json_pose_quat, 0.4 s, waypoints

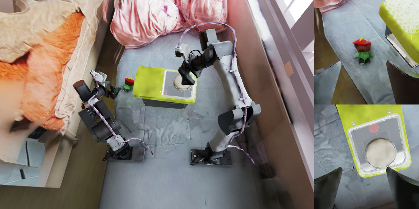R 322 -69 295, 22 60 -77, 94 -35 -1, 86. L 353 325 153, 85 -50 -18, -50 -86 3, 86. Camera -195 39 940, 48 3 -88, 5 -100 -1
{"right": {"position": [0.322, -0.069, 0.295], "rotation": [0.199, -0.772, -0.536, -0.277], "gripper": 0.086}, "left": {"position": [0.353, 0.325, 0.153], "rotation": [0.177, 0.744, -0.191, 0.616], "gripper": 0.086}}

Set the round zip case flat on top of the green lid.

{"right": {"position": [0.323, -0.069, 0.291], "rotation": [0.200, -0.774, -0.535, -0.273], "gripper": 0.087}, "left": {"position": [0.353, 0.325, 0.154], "rotation": [0.176, 0.743, -0.192, 0.616], "gripper": 0.087}}
